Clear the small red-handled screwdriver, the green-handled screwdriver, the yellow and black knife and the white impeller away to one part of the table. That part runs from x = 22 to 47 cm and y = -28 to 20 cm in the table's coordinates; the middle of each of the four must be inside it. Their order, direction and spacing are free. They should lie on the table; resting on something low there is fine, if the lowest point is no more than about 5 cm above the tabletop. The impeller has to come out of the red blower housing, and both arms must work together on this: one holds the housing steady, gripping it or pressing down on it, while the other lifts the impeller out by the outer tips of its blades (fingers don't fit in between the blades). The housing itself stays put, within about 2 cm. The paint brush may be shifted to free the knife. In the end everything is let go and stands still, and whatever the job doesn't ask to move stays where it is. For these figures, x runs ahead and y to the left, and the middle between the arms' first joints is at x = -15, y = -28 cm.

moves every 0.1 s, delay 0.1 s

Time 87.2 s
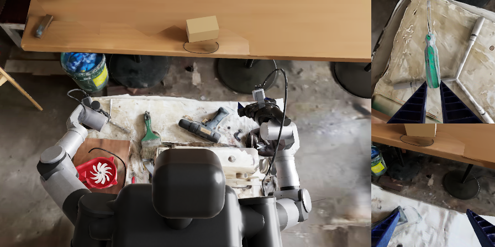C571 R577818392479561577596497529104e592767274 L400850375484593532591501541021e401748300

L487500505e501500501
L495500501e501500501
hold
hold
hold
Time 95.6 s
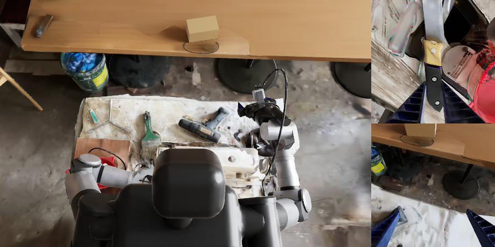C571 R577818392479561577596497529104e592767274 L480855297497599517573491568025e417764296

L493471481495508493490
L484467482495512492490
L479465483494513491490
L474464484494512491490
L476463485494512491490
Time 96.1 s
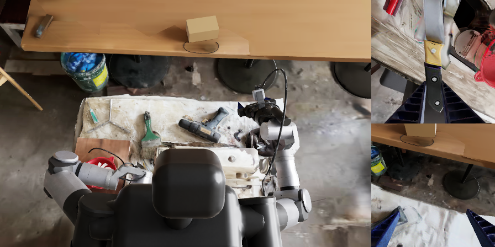C571 R577818392479561577596497529104e592767274 L471840288511599506582488557025e401752296

L487478491497507495490
L498493498
L502499498
hold
hold
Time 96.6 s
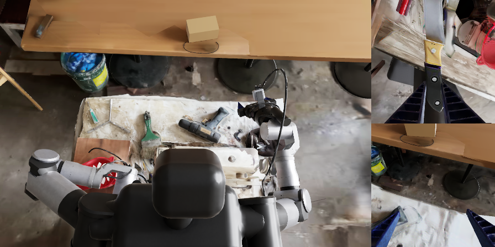C571 R577818392479561577596497529104e592767274 L467832285517599502585485550025e392741294

hold
L498500506e499499500
L493500523502499503490e499496501
L485499547505498505490e498494502
L480495564506497506490e496491501
L475489574505494506490e495489501
L476480574504494503490e495489500
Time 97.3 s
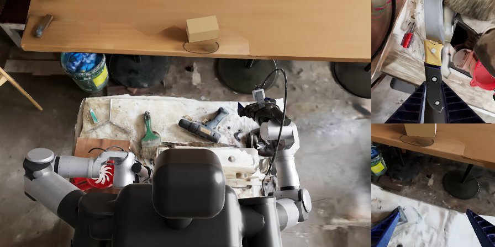C571 R577818392479561577596497529104e592767274 L460831304510599506585489551025e390738294

L477474570504494501490e494488499
L480471560503494500490e495489500
L485474545503495498490e496491500
L491482529502497498490e497494499
L497493512e499498500
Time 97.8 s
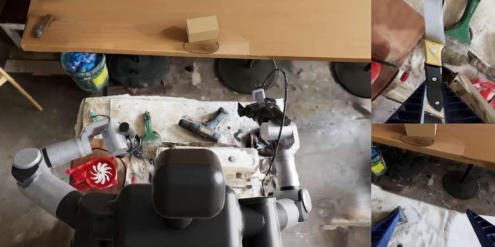C571 R577818392479561577596497529104e592767274 L450819332509599511581486557025e388733294

L500498504
hold
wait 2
L502501503501499500490e501502501
L507506510501498499490e506506505
L514512518501497498490e513512511
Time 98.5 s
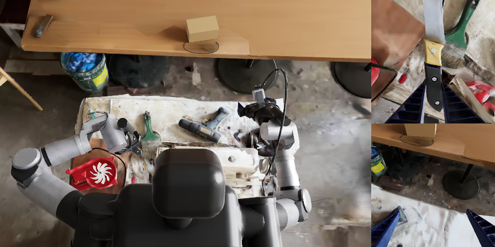C571 R577818392479561577596497529104e592767274 L450818335509599512580486558025e389734295

L520518526501495498490e521517516
L526523531501495498490e528521519
L531526534502495499490e534522521
L534528533502495499490e539521522
L536529530502495500490e543519520
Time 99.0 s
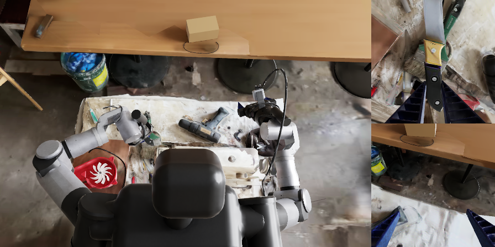C571 R577818392479561577596497529104e592767274 L463829349511598515575482564025e402743303

L534528528502496502490e546517518
L535525524502498503490e548514516
L532522521503498503490e545510513
L528518517503499503490e541507509
L522514513503499504490e535505506
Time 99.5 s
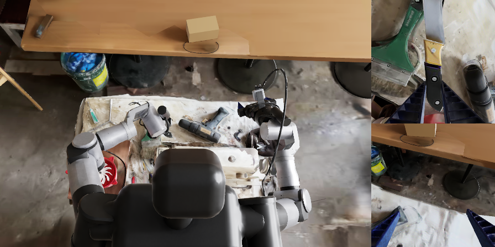C571 R577818392479561577596497529104e592767274 L481842361507598519572482567025e424750312

L517509509503500503490e527503504
L510505505e515501502
L502502503e506500501
L500501502
hold
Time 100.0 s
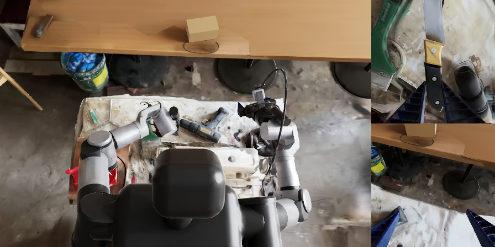C571 R577818392479561577596497529104e592767274 L487846364504597522573482566025e434752313

hold
hold
L501502500
L501505500
L500509500
L499511500
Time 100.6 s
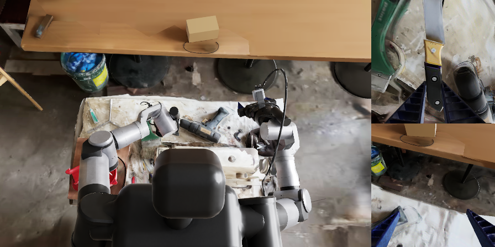C571 R577818392479561577596497529104e592767274 L488846365504597522573482566025e435752313

L498511499
L499510499
L499511500
L499511500
L499511499
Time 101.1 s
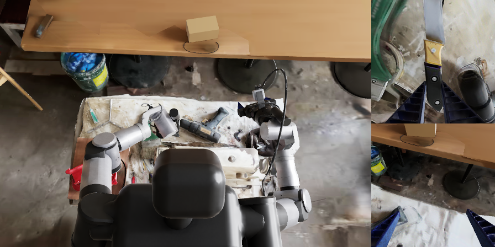C571 R577818392479561577596497529104e592767274 L488852365504597522573482566025e438754312

L499511499
L499508500
L498505500
L500503500500499500514
L500502499500500500514
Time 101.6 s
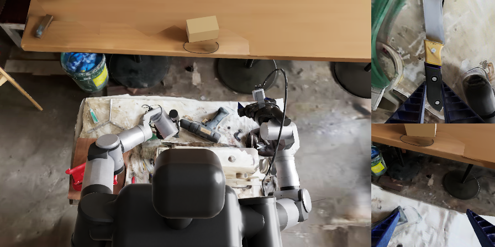C571 R577818392479561577596497529104e592767274 L487855365504597522573482566025e440755311

L500501499500500500512
hold
hold
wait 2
L498495499
L498489499
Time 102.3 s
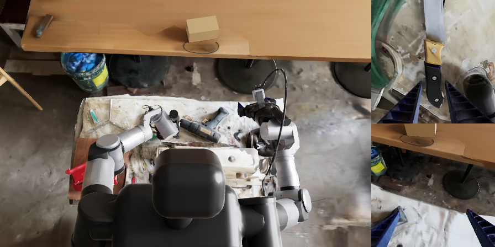C571 R577818392479561577596497529104e592767274 L487855364504597522572482566038e439755311

L491475494
L486463489502501501500
L477458484503502501500
L476459477503503500500
L471458477503503501500
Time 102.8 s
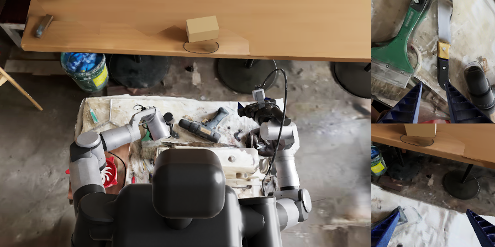C571 R577818392479561577596497529104e592767274 L479840359502597525573481566038e423749312

L472458476503503501500
L471457477504502501500
L471458477504502501500
L471458477504503501500
L471458477503503501500
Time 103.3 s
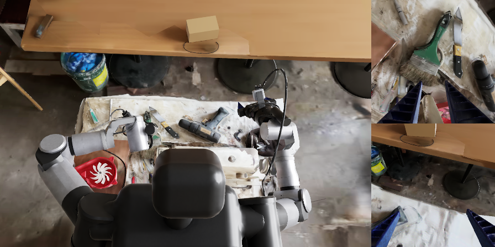C571 R577818392479561577596497529104e592767274 L462819348500595531575479562038e401737305

L470458477503502501500
L470457478504502501500
L483475486
L497492496
hold
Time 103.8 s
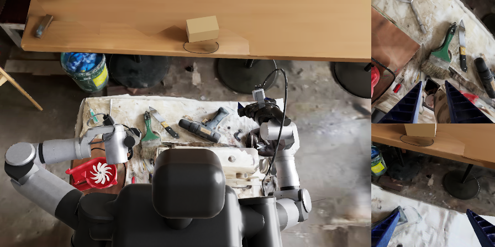C571 R577818392479561577596497529104e592767274 L450802338500593536578478559038e387724297

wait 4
L499505498499499500500e501502501
L498519492497499503500e505510504
L496538482495499507500e511521508
L494552472494500510500e517530510
L493559463494501512500e521535509
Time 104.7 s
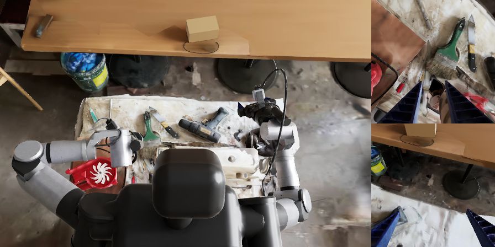C571 R577818392479561577596497529104e592767274 L450809335495594533578483560038e390728298

L493560458495503513500e526538508
L494556456497506514500e529538506
L495549457500508513500e530537504
L498540461502510511500e529533501
L499530468503510509500e526527499
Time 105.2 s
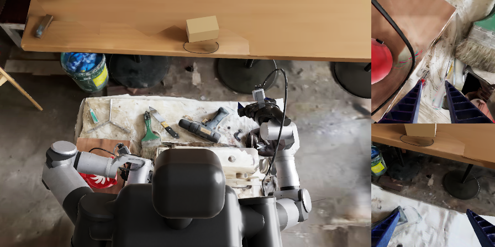C571 R577818392479561577596497529104e592767274 L448839314476592531584504554038e404747302

L500521477503508506500e520520498
L500512486502505504500e512512498
L499505494501502502500e505505499
hold
L498500501
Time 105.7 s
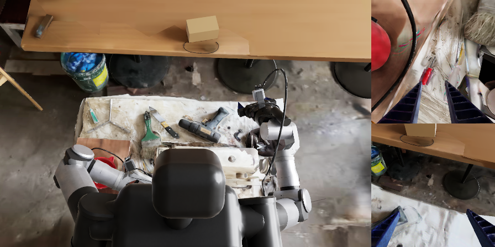C571 R577818392479561577596497529104e592767274 L449846306473589537589509546038e412755302

L498500501
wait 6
L499503500
L497505499
L494508498
L493510498499500502500e494508488
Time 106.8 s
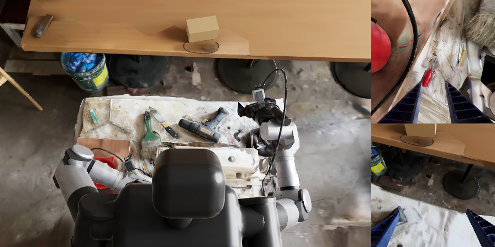C571 R577818392479561577596497529104e592767274 L448848306473589537589509545038e411756301

L492511498e494510486
L493511497
L495510498
L497510499
L498510499e499509489
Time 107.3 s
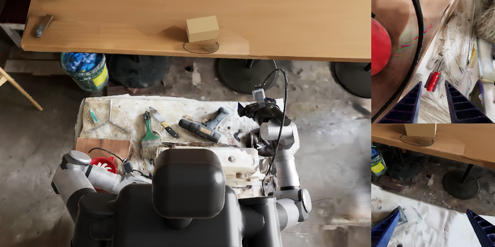C571 R577818392479561577596497529104e592767274 L445853306471588537589510545038e409758297

L500510499e499510488
L500508498
L501505500
L501503499500499500462
L500501499500499500462
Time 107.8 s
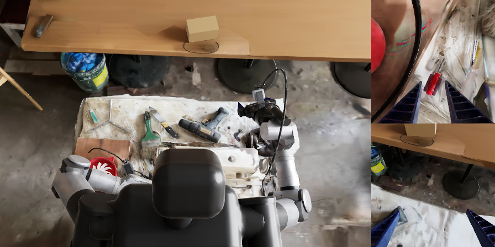C571 R577818392479561577596497529104e592767274 L444857305471588536589511545031e409761294

L501500499500500500476
L500500500500500500485
L500500500500500500485
L500500500500500500485
L503496500
L506492500500501500490
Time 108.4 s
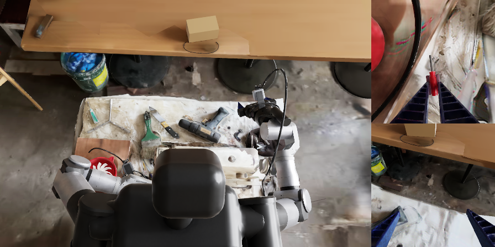C571 R577818392479561577596497529104e592767274 L445857305471588536588511546016e409760294

L513480504499503499490
L517471507498504499490e500493508
L510464522499505498490e492481514
L501461530498505498490
L497458538499505498490
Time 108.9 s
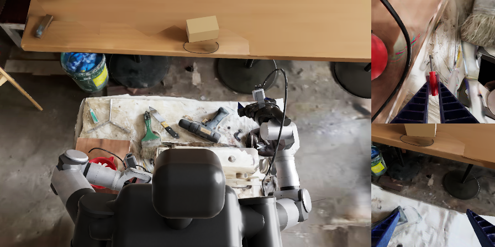C571 R577818392479561577596497529104e592767274 L448844310474590535591511539016e407755298

L499458536499506497490
L498458536499506498490
L498458536499506498490e487455513
L499457537499506497490e488455510
L497457538499506498490
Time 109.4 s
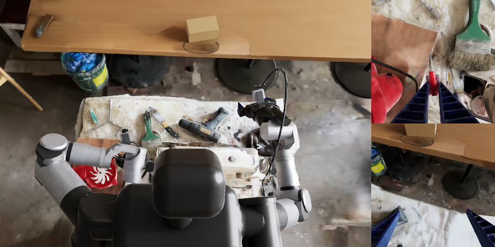C571 R577818392479561577596497529104e592767274 L446826326479592534595510530016e400736306

L500474523500503499490
L501491510
hold
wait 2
L501502502e500502500
L504509511501501499490e502508500
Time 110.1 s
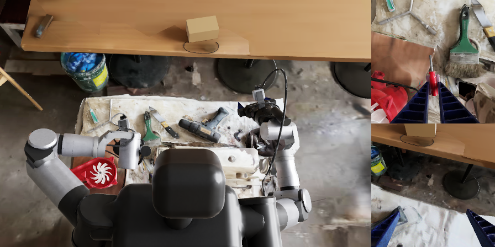C571 R577818392479561577596497529104e592767274 L445815336483592534597509524016e397726307

L509517522502502498490e506516500
L511525530502502498490e509523500
L510532535502502498490e512529499
L506538536502502499490e514533497
L501542533502502501490e516535495
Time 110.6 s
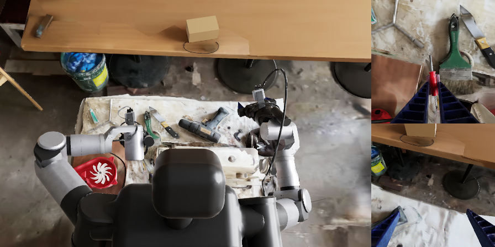C571 R577818392479561577596497529104e592767274 L450826350487591538598506519016e401736307

L496544528501502502490e517535492
L490545522500502503490e516533490
L486543515499501503490e515529489
L485538507499501503490e513524489
L487529503499501503490e510518491
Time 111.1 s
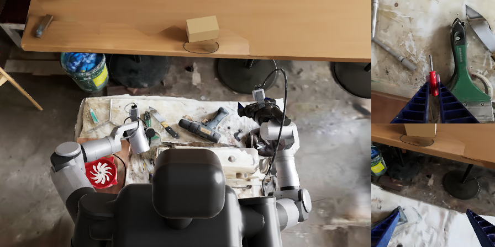C571 R577818392479561577596497529104e592767274 L448846361486590540599509514016e409752303

L491518499e507511494
L497507500e503505497
L499502500
hold
hold
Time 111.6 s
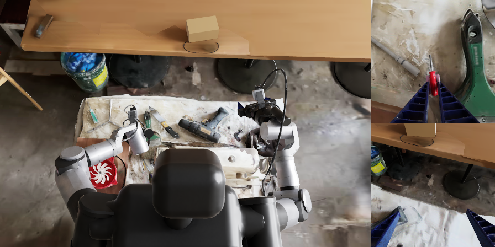C571 R577818392479561577596497529104e592767274 L444854362484590539598512513016e412757301

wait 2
L501502500
L500505500
L500506500
L499505499
L500503499500500501514
L500502499500500501514
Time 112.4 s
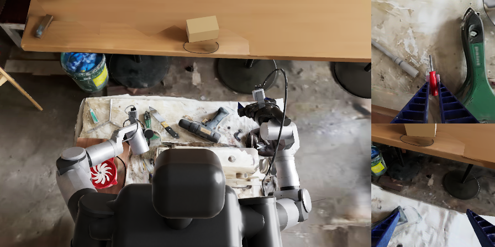C571 R577818392479561577596497529104e592767274 L444856362484590540598512513016e412757300

L500501499500500500512
hold
hold
hold
hold
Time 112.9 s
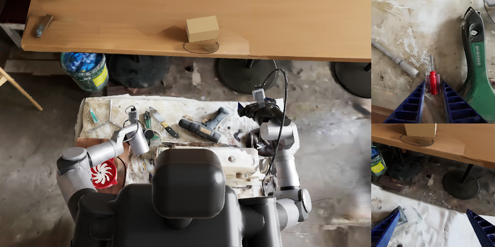C571 R577818392479561577596497529104e592767274 L444856362484590540598512513029e412757300

L500495500
L501490500
L499477497500499499500
L497466495500497497500
L490458489500494494516
L486456483500492491516
